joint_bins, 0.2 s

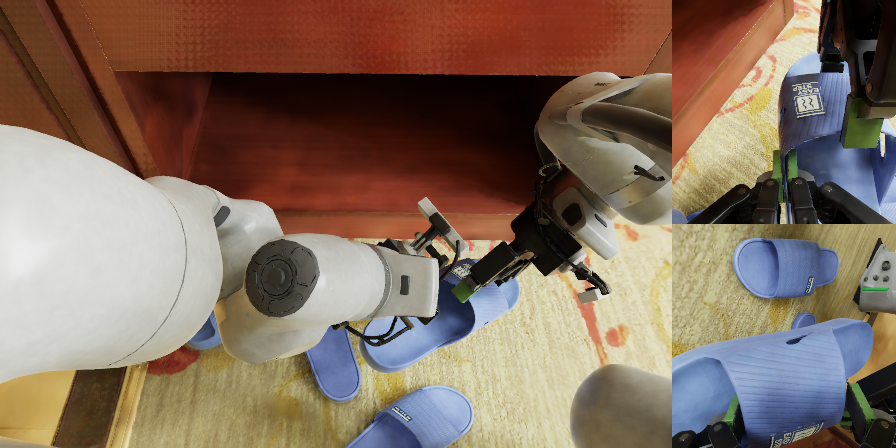R joints -31 -27 29 -161 50 102 116, 259 -169 180, -28 63 -73, -40 61 68, 87. L joints -13 -9 -34 -165 29 201 -18, 282 -103 184, 37 -55 -75, -86 -50 -6, 6. Camera -46 47 801, 58 -4 -81, -6 -100 0

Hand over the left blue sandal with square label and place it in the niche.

129 128 127 128 128 128 128 255 128 128 128 128 128 128 128 0
